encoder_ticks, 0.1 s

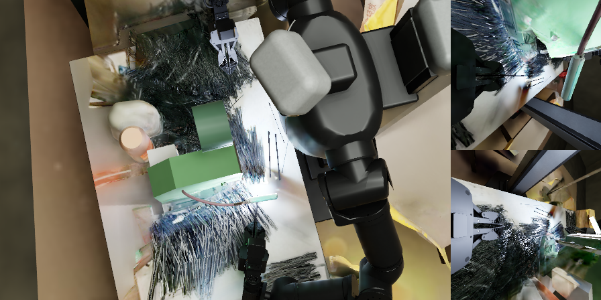R joints 51 -56 -10 -119 0 -4 55, 165 -237 76, 2 65 -76, 100 -3 0, 1. L joints 15 48 -6 -89 -2 -28 -83, 205 247 57, -26 -69 -67, -94 35 0, 4. Camera 306 282 1739, -4 -16 -99, -97 24 0
2626,1406,1934,695,2044,1999,2669,1,2221,2598,1975,1037,2027,1733,1105,4

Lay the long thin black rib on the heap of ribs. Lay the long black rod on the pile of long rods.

2536,1362,1975,763,2023,1949,2717,0,2190,2584,1978,1061,2036,1756,1109,0
